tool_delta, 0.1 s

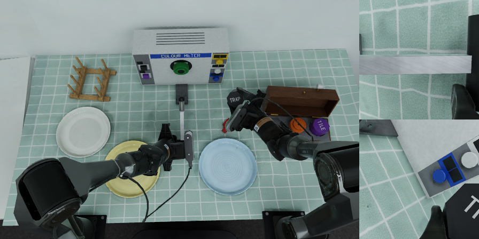R 160 749 383, -42 35 84, 44 -73 52, 50. L -38 825 260, 23 85 48, 1 49 -87, 18. Camera 858, -2 92 38, 100 2 0

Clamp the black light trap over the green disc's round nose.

R525500516502510476458 L501503501499500500482
